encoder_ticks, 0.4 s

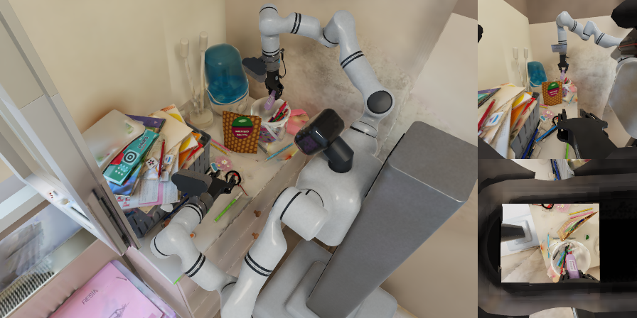R joints 96 57 -144 -56 -74 -110 137, 367 -239 230, -4 -17 -98, 97 -24 1, 29. L joints -4 -84 59 101 62 97 -128, 270 165 221, 25 -88 -40, -96 -27 0, 43. Camera -132 602 1049, 39 -49 -78, -78 -62 0
3145,2699,411,1414,1210,794,3612,29,2004,1096,2719,3194,2754,3152,593,43

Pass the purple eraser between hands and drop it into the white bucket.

3076,2728,393,1329,1186,876,3662,13,2004,1096,2719,3194,2754,3152,593,44
